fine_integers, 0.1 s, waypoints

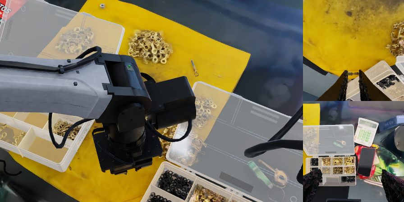R 281 -276 306, 47 1 -88, 1 -100 0, 94. L 241 25 63, -2 1 -100, 75 -67 -2, 20. Camera 18 -161 739, 45 28 -85, 52 -86 -1
28099,-27590,30562,-30429,-165,-7671,9400,24082,2488,6251,-28507,-12748,169,1971

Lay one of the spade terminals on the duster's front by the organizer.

28095,-27588,30571,-30427,-162,-7673,9400,24041,1874,5948,-31228,-3008,43,1546
